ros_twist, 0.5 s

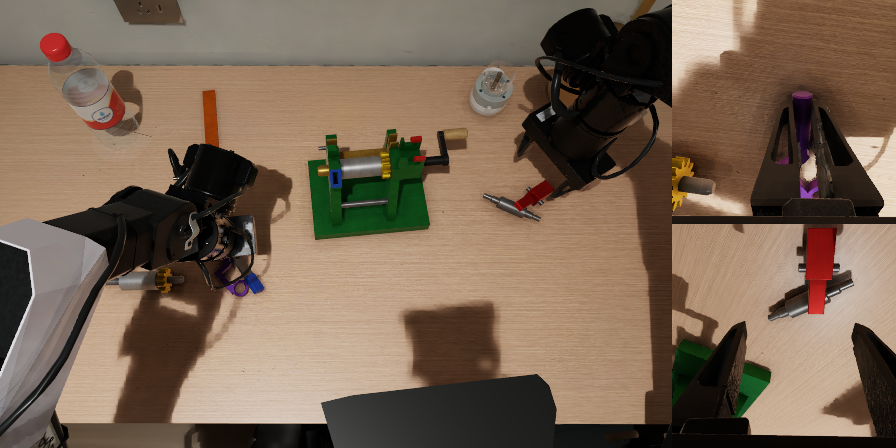R 378 -249 89, 4 6 -100, -89 -44 -6, 64. L 355 184 16, 30 1 -95, 0 -100 -1, 11. Camera 100 56 683, 37 -4 -93, -12 -99 0

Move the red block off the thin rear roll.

right_twist: {linear: {x: 0.004, y: -0.026, z: -0.022}, angular: {x: -0.05, y: 0.03, z: 0.07}}
right_gripper: {position: 0.064}
left_twist: {linear: {x: 0.000, y: 0.000, z: 0.000}, angular: {x: 0.00, y: 0.00, z: 0.00}}
left_gripper: {position: 0.000}
